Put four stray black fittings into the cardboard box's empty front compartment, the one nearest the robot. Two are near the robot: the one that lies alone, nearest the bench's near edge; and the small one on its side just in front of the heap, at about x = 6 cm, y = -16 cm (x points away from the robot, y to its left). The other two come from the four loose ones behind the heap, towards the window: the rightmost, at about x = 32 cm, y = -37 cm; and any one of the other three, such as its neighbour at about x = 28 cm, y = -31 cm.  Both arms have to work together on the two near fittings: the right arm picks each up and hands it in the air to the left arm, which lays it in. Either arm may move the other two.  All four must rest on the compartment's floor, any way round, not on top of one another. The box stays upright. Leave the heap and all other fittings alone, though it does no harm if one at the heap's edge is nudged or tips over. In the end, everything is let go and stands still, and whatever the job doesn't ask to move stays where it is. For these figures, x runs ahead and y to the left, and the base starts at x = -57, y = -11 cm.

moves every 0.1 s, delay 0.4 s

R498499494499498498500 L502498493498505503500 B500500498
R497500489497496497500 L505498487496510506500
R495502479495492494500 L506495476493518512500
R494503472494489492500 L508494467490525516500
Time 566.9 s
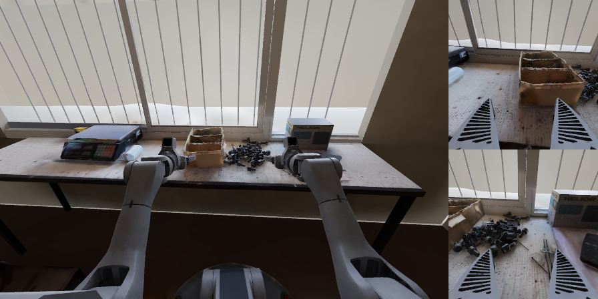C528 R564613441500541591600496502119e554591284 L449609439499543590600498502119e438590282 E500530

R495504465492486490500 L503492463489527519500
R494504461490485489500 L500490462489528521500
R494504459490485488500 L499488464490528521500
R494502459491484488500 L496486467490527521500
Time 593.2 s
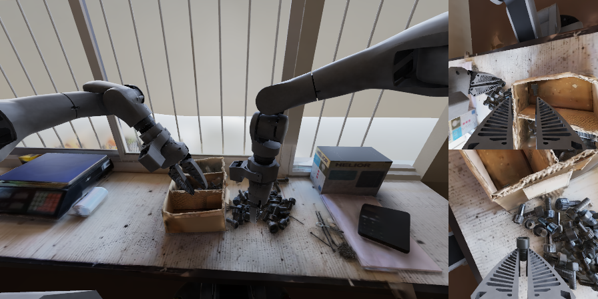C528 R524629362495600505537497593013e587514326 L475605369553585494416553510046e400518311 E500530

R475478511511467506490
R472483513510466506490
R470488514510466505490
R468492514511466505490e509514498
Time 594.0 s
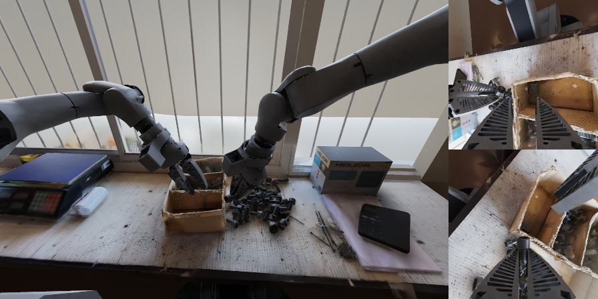C528 R504613372469593518446467578013e599503318 L475605369553585494416553510046e400518311 E500530

R466501504509468505490
R474502501506475504490
R482503498504483503490
R490502499502492501490
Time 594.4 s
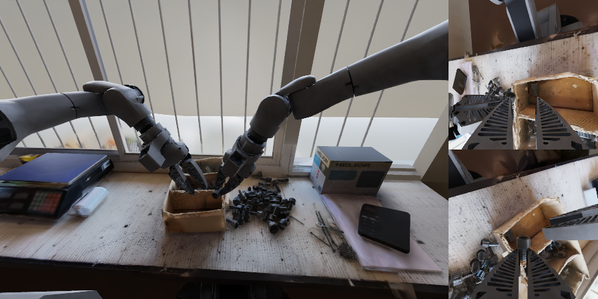C528 R491611377455588512420454538013e598510320 L475605369553585494416553510046e400518311 E500530

R495501499
R498500500e501506500
Re502506500
R501502500
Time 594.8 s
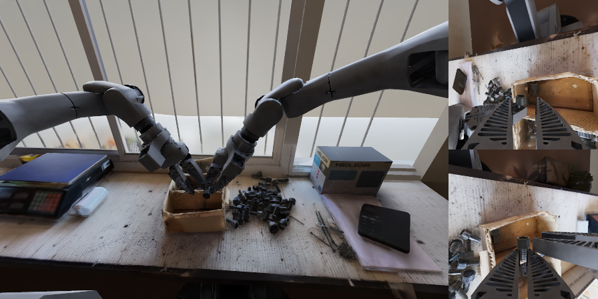C528 R481611378448585504415448508013e592515325 L475605369553585494416553510046e400518311 E500530

hold
hold
L506508500
L511517499
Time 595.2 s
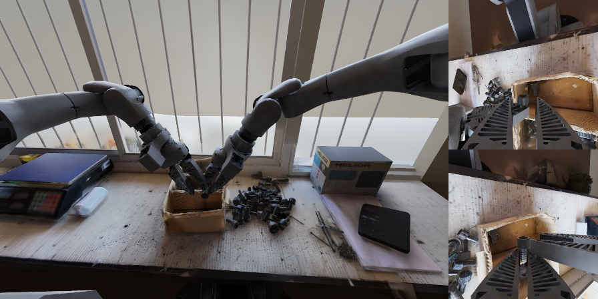C528 R480611378448585504415448507013e591516325 L475605369553585494416553510046e400518311 E500530

L514519497
L513517497
L508509498500500500460
L504503499500500500460
L502500500500499500473
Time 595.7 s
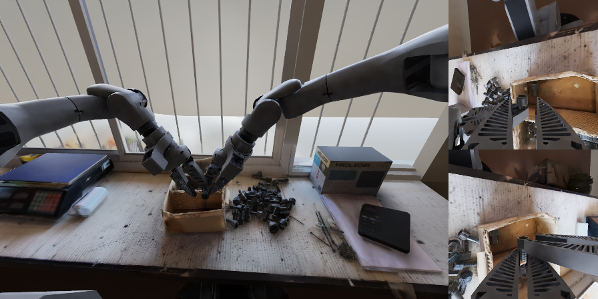C528 R480611378448585504415448507013e591517325 L477609369552585495416553510046e400520311 E500530

L500501501500499500477
L500501501500500500477
L500501500500500500477
R500500500500500500517
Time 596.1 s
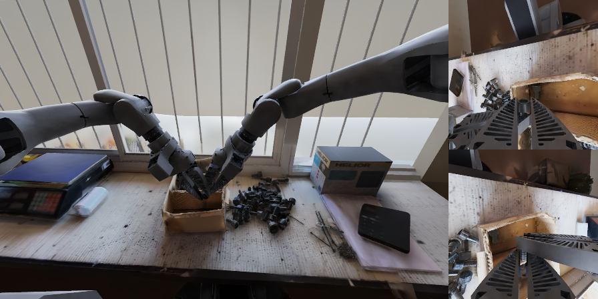C528 R480611378448585504415448507013e591517325 L479612369553585494416553510023e400523311 E500530

R500500499500500500517
R499499500500500500515
R499499500
hold
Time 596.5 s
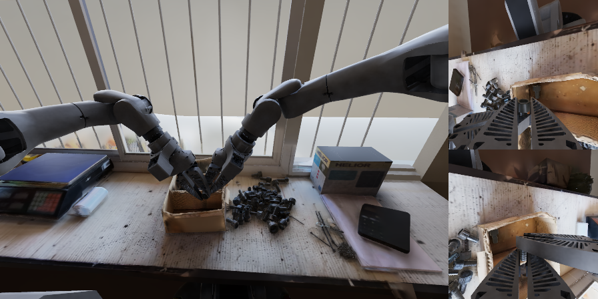C528 R480611378448585504415448507013e591517325 L479612369553585494416553510023e400523311 E500530

hold
hold
R508489500
R516478501
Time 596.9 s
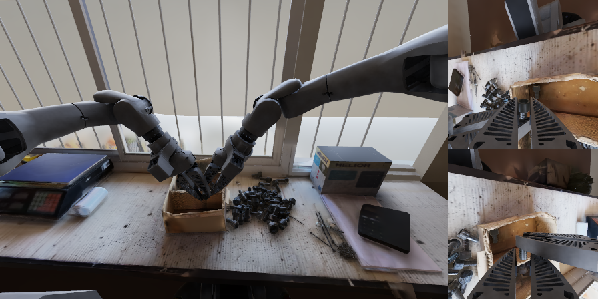C528 R480611378448585504415448507028e591517325 L479612369553585494416553510023e400523311 E500530

R537480502498512500500 L498509504500497505490
R554488502495524499500 L495519507501494510490
R562498515494529498500 L495529510501492514490
R558504526495529498500 L493537512501491516490e511499509
R556511531494529497500e519511485 L496543509501495509490
R554514533494528497500e513514490 L500542508
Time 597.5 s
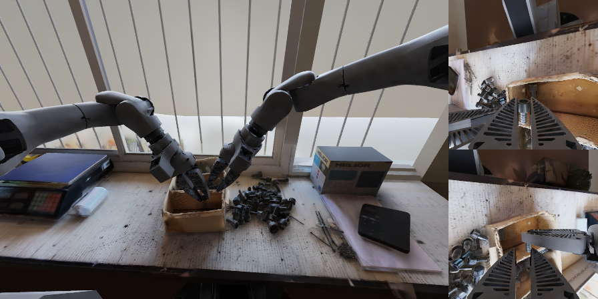C528 R490606377449586506416449517028e599513321 L478615370548587496413549507023e401523312 E500530

R553519532493529498500 L501536501
R555520533493530498500 L502528496
R555520533493530497507 L502518497
R555520532493530497507 L501514497
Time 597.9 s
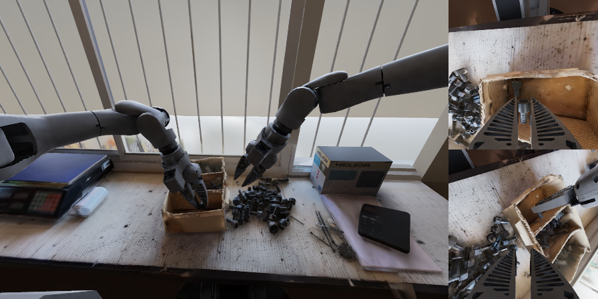C528 R511608386457589517426454549028e609513313 L475628374534594501406534500023e403524314 E500530

R554520531493529497507 L501507498500501500514
R553519532493528497505 L501502498500501500514
R552520532493528497506e482521516 L502488499499500499513
R552521531493528497505e477524519 L502477499
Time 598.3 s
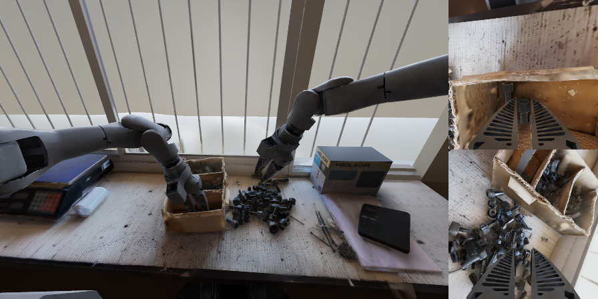C528 R536615402470592525456464582032e610517313 L475641374534594501406534499023e405530315 E500530

R551525525492527497506 L490463500500500501500
R545521525493525497500 L480455499
R529514518496517498500 L470452500501500503500
R517511510498511499500 L463454500501500503500
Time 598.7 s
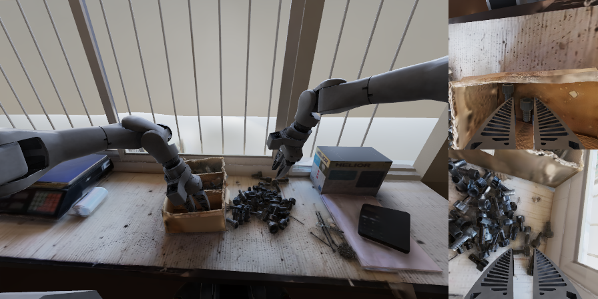C528 R554620415482595526487471595039e605521317 L476641374534594501406534499035e405530315 E500530

R507506503498505499500 L455462501501500503507
R502503500 L449470501501500503507e489473486
L444481500500499503514e490476487
L445482503502499502511
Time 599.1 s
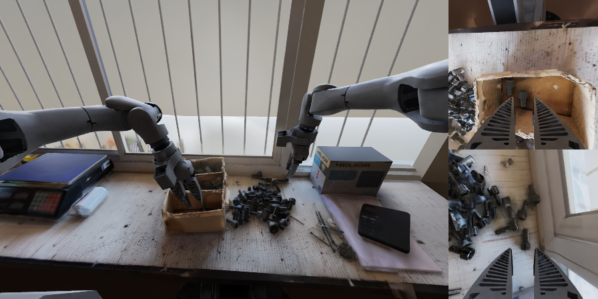C528 R573627425494597522520480596044e593530325 L467623373532595500405532499035e401521311 E500530

R501502499 L448487502501499502513
R501502499 L449492499500499502509
L462494499500500502508
L474496499500500501505e501484496
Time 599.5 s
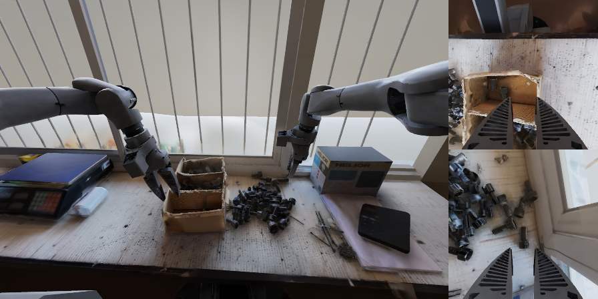C528 R574628425495598521523481596044e590531326 L446613372527596500404527498048e396512306 E500530

L488497500e502485498
L498487508
L501494503
L501495502e497505498
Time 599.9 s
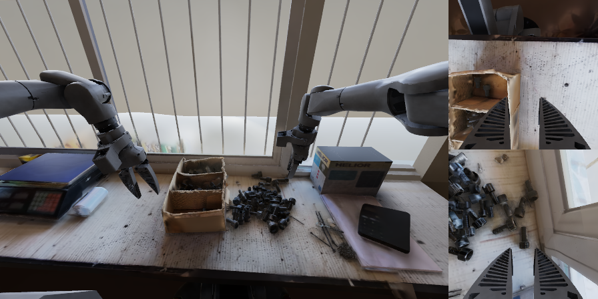C528 R574629425495598520523481596044e590532326 L429612370524597500403524497061e394510303 E500530

L501495502e495509497
Le495511498
L499502498e495510498
Le495510498
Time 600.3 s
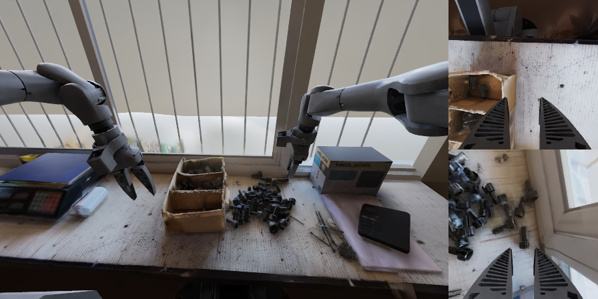C528 R574629425495598520523481596044e590532326 L427611371524597501403524497062e396504303 E500530

Le495510498
Le495510498
Le495510498
Le495510498
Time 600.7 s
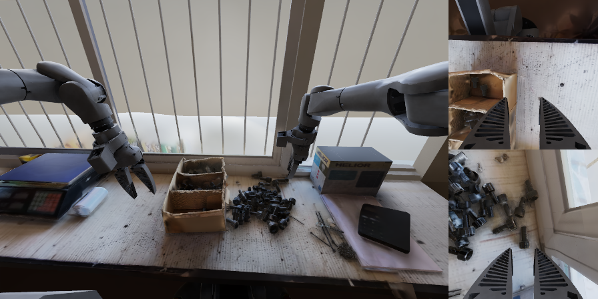C528 R574629425495598520522481596044e590532326 L427610371524597501403524498062e396504303 E500530

R500509503501499500500
R501519506
R501526507500498500500 L501498501
R498528508500497500500 Le498503499
R496521504 Le498503499
R496513501 Le498503499
R497507501
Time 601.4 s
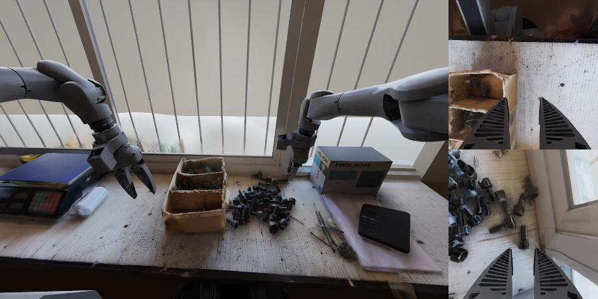C528 R575633427495598521521480596044e588535326 L427610371524597501403524498062e396503304 E500530

R498507501
R498504501
R498501500
R497499500
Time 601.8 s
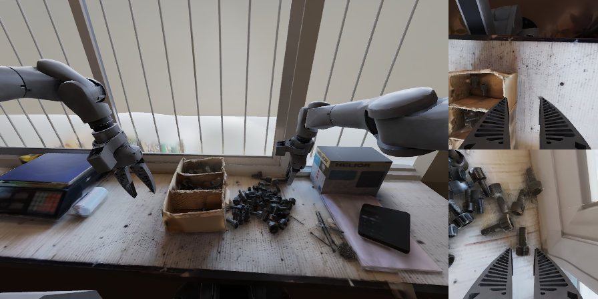C528 R575641429495598521519480596044e582542327 L427610372524597501403524498062e396503304 E500530

R498499500
R499498501
R499498501
hold
